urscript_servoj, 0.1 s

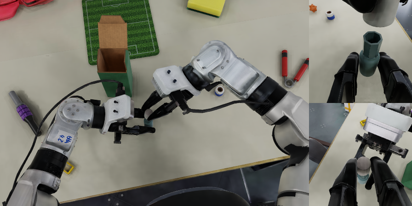R joints -80 -47 56 20 47 12 77, 282 2 135, -28 81 -51, 95 32 -1, 18. L joints -58 42 -46 26 -37 -2 -71, 281 4 66, -16 -91 -39, -98 17 1, 20. Camera 103 28 672, 34 -7 -94, -20 -98 0
servoj([-1.3983, -0.8202, 0.9855, 0.3471, 0.8185, 0.2082, 1.3470]) # right
rq_move(197) # right
servoj([-1.0079, 0.7332, -0.8059, 0.4527, -0.6500, -0.0364, -1.2408]) # left
rq_move(194) # left

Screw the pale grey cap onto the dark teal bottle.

servoj([-1.3336, -0.7990, 0.9799, 0.3882, 0.8135, 0.1126, 1.3422]) # right
rq_move(255) # right
rq_move(255) # left
